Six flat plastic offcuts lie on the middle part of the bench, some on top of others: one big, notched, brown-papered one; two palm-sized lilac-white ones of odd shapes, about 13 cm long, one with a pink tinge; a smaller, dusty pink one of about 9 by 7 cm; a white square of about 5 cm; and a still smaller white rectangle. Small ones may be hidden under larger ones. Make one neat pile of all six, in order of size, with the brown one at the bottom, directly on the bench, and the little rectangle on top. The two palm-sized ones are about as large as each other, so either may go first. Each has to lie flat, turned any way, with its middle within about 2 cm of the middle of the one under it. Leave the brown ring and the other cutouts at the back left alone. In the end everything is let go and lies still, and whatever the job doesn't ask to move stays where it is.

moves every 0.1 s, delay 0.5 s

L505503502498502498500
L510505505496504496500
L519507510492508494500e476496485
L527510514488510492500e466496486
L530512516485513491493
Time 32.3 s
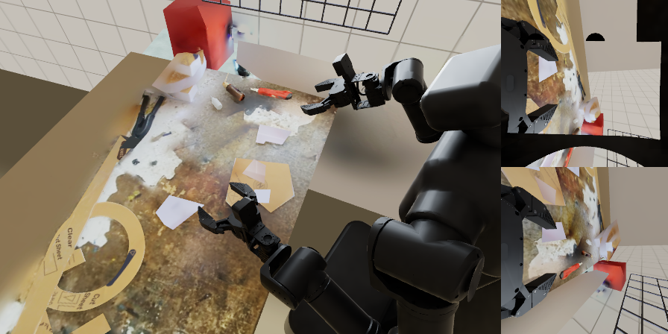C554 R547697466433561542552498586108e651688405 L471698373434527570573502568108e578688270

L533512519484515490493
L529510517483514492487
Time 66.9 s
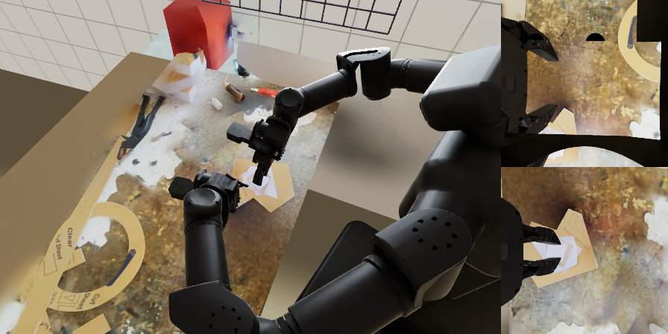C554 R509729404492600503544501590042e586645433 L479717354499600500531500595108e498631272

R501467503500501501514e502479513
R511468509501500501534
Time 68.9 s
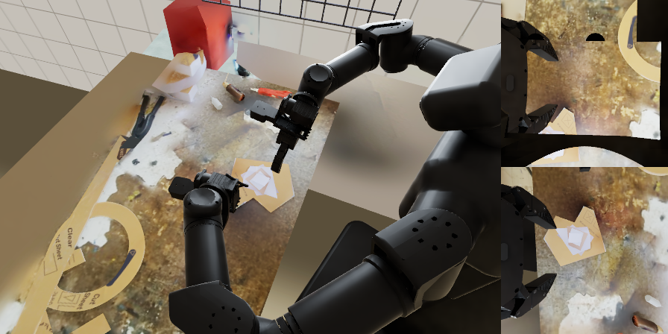C554 R526713410492600504544501590108e600635450 L479717354499600500531500595108e498631272

hold
hold
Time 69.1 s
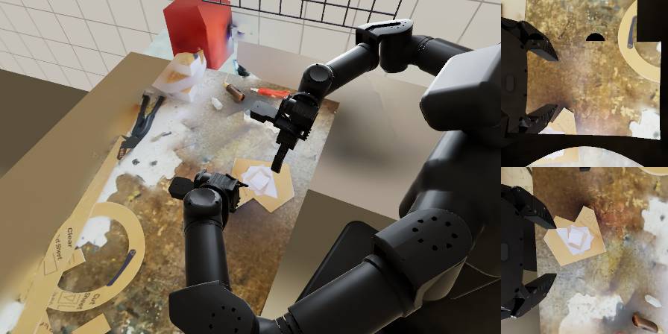C554 R526713410492600504544500590108e600635450 L479717354499600500531500595108e498631272

hold
hold
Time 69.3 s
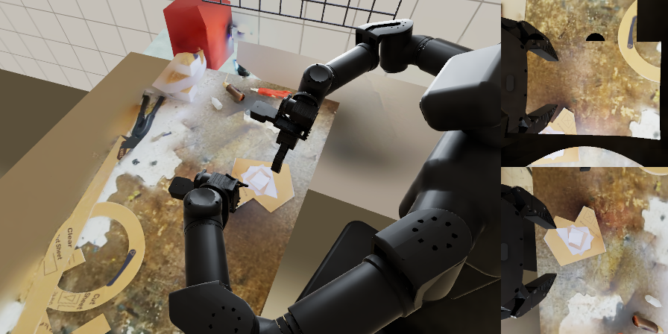C554 R526713410492600504544500590108e600635450 L479717354499600500531500595108e498631272

hold
hold
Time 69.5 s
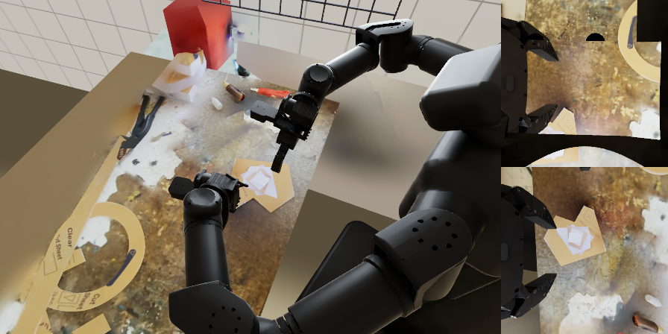C554 R526713410492600504544500590108e600635450 L479717355499600500531500595108e498631272

done
